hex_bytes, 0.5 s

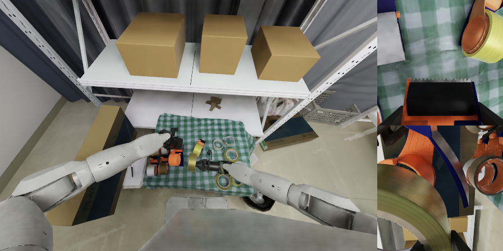R 37 826 199, -99 6 12, 5 100 -3, 19. L -75 796 309, 27 95 14, 96 -26 -11, 57. Base. Camera 1007, -1 86 51, 100 1 0

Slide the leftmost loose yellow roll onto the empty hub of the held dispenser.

83281193584A8057EAFFF8008008008008008008E0800800800
